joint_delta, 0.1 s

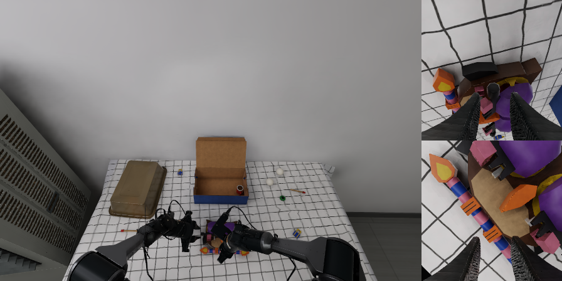R joints 63 96 -55 -9 43 16, 166 -16 76, 14 12 -98, 79 -61 4, 26. L joints -24 83 -30 -58 29 -60, 217 106 76, 19 -50 -85, 97 -3 23, 26. Camera -67 48 936, 69 1 -73, 1 -100 0

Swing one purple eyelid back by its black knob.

R526517471452517676499 L500500500500500500499
